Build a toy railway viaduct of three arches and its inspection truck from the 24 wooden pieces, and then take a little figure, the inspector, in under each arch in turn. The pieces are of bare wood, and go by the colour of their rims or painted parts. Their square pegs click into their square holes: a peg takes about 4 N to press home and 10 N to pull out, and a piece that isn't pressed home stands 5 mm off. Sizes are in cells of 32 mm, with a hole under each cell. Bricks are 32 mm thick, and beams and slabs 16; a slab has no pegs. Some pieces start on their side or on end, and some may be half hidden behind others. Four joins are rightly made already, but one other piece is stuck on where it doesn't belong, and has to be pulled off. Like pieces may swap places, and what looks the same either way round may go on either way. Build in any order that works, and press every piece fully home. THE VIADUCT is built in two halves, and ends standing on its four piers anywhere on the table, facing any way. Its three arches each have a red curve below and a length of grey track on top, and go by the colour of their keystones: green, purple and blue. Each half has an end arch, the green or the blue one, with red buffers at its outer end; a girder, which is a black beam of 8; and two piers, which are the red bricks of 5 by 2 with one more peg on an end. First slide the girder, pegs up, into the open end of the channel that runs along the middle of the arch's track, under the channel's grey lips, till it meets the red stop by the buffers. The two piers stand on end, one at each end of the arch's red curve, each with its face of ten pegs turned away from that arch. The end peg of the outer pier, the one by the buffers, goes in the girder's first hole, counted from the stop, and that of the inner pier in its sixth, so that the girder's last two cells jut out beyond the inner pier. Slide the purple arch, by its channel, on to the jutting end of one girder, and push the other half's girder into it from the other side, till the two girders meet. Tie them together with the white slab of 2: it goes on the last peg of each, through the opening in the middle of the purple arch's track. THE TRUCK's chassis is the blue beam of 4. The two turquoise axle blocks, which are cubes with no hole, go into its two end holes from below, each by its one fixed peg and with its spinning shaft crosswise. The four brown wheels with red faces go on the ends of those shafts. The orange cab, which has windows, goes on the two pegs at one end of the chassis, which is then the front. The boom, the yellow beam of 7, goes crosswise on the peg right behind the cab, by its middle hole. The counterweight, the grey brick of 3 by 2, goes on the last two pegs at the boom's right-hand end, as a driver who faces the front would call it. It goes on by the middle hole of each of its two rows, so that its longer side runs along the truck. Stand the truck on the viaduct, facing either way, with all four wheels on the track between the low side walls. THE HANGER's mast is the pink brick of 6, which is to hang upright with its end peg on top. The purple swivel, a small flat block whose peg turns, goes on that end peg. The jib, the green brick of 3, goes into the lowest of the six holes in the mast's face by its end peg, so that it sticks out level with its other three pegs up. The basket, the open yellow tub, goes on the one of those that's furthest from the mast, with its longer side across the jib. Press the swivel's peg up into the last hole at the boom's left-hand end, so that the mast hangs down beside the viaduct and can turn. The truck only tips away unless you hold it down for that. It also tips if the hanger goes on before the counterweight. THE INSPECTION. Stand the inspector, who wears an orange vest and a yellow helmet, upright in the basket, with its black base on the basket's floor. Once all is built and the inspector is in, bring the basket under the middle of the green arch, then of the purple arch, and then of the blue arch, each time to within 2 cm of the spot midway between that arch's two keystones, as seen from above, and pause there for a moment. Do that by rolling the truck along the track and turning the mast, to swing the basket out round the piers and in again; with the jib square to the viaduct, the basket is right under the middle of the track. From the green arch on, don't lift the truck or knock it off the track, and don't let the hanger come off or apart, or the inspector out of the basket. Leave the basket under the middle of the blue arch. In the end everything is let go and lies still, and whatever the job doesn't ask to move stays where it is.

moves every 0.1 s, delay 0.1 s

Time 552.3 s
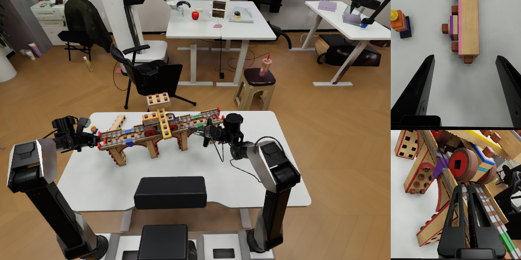C551 R495645366403505523516444581005 L381683383514567573598501480064

L501513500
L501511501498500500500
L501510501
L501509502498500500500
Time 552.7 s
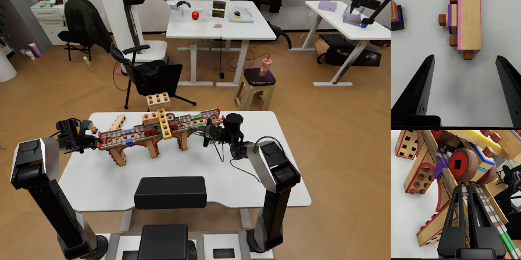C551 R495645366403505523516444581005 L381687383514569571598500481064

L501508502
L501508502499499500500
L501507502
L502505501
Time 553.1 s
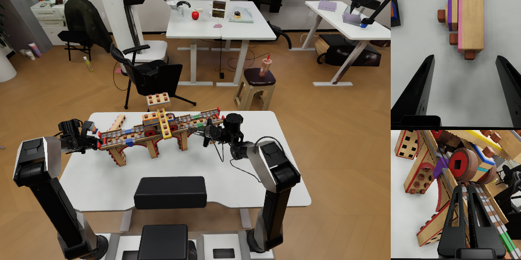C551 R495645366403505523516444581005 L381690384513570570598500482064

L501503500
hold
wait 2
L502505505
L503509509
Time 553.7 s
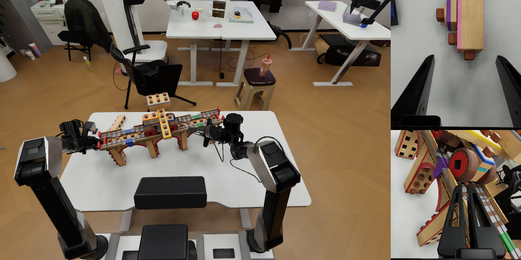C551 R495645366403505523516444581005 L381691385513570570598500482064

L504514512
L504513514499500501500
L503510512
L503508510
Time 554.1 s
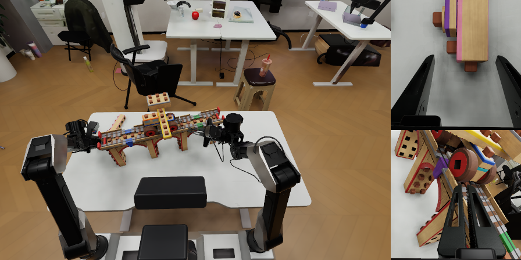C551 R495645366403505523516444581005 L382696388513571569598500482064

L502507508
L502506507
L502505506
L501503505
